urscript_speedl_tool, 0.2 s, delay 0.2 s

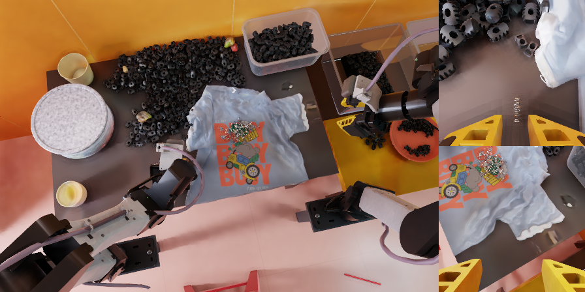R 292 650 260, -60 78 18, 30 1 95, 46. L -122 817 184, 4 73 68, 100 1 -8, 19. Camera 834, 0 96 27, 100 0 0

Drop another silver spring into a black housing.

speedl(in_tool([0.000, 0.000, 0.000, 0.00, 0.00, 0.00]), a=5) # right
rq_move(130) # right
speedl(in_tool([0.002, 0.000, -0.002, 0.00, 0.00, 0.00]), a=5) # left
rq_move(203) # left
